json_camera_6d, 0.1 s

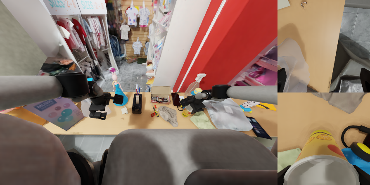R 382 121 583, 0 69 72, -17 -71 68, 69. L -183 99 424, -1 70 72, 9 71 -70, 89. Base. Camera 592, 0 -70 -72
{"right": {"position": [0.382, 0.121, 0.583], "rotation": [-0.986, 0.119, -0.119, -0.169, -0.711, 0.683], "gripper": 0.069}, "left": {"position": [-0.183, 0.099, 0.424], "rotation": [0.996, -0.055, 0.068, 0.087, 0.713, -0.696], "gripper": 0.089}, "base": [0.000, 0.000, 0.000]}

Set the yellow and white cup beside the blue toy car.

{"right": {"position": [0.382, 0.120, 0.583], "rotation": [-0.985, 0.120, -0.120, -0.170, -0.712, 0.681], "gripper": 0.088}, "left": {"position": [-0.173, 0.094, 0.426], "rotation": [0.996, -0.083, 0.033, 0.084, 0.730, -0.679], "gripper": 0.075}, "base": [0.000, 0.000, -0.001]}
